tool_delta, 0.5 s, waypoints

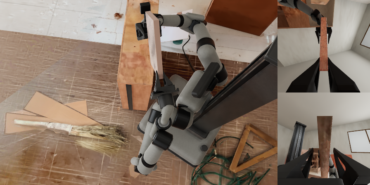R 51 822 507, 15 -70 -70, -98 -1 -20, 59. L 80 836 343, -19 -7 98, -98 -1 -19, 19. Camera 1743, 0 95 30, 100 0 0

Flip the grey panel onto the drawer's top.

R501501424499499500501 L507517501501503493481
